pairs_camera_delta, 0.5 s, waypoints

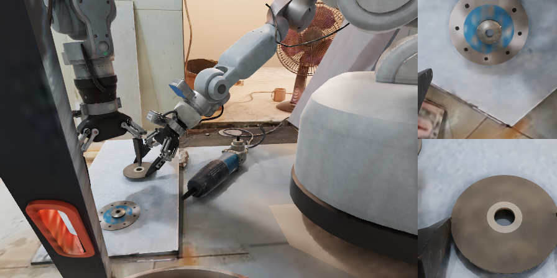R -176 75 683, -63 76 -14, -57 -33 75, 80. L -180 70 509, 7 94 34, 73 -28 63, 101. Camera 379, 0 -94 -34

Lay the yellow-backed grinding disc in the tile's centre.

R: position x=+0 y=+7 z=+2 rotation rx=+0.1 ry=-0.1 rz=+0.0 grip=-7 | L: position x=+0 y=+0 z=+0 rotation rx=-0.2 ry=+0.3 rz=+0.1 grip=+1
